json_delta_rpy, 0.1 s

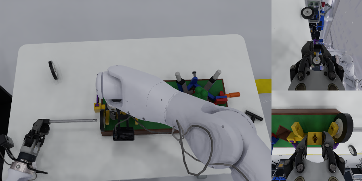R 446 101 114, -1 0 -100, 4 100 0, 39. L 431 387 97, 95 -30 0, 0 1 100, 22. Camera 139 72 1019, 39 -2 -92, -6 -100 0

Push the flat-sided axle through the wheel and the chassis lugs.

{"right": {"grip": 0.00}, "left": {"position": {"x": -0.1, "y": -2.0, "z": 0.4}, "grip": 0.00}}
